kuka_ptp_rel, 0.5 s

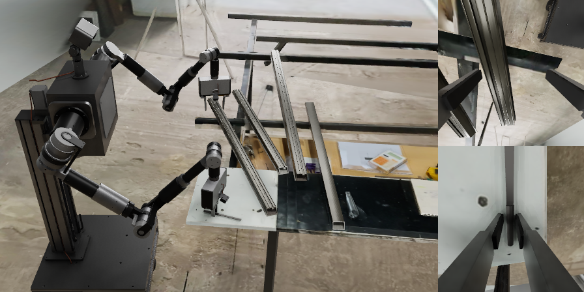R joints 145 -84 -91 -82 5 136 19, 594 -338 13, 0 0 -100, -33 -94 0, 16. L joints -133 -82 114 -104 -33 138 43, 587 369 67, 0 0 -100, -99 -15 1, 82. Torso joints 530. Base. Camera 616 -1687 1241, 0 83 -56, 100 0 0

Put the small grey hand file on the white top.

R: PTP_REL {A1 0.87, A2 -0.12, A3 -0.04, A4 0.12, A5 0.02, A6 1.03, A7 0.03}
R: GRIP(0.0)
